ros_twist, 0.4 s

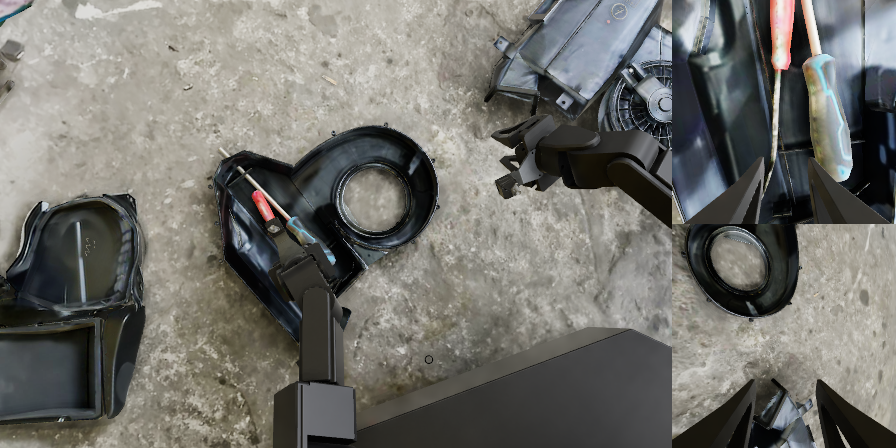R 531 -146 272, 45 43 -78, 83 12 55, 45. L 480 230 72, 24 3 -97, 20 -98 1, 33. Camera 373 196 1465, 11 -4 -99, -34 -94 0

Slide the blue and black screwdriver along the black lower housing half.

right_twist: {linear: {x: 0.000, y: 0.000, z: 0.000}, angular: {x: 0.00, y: 0.00, z: 0.00}}
right_gripper: {position: 0.045}
left_twist: {linear: {x: 0.067, y: -0.048, z: 0.016}, angular: {x: 0.05, y: -0.38, z: 0.34}}
left_gripper: {position: 0.052}
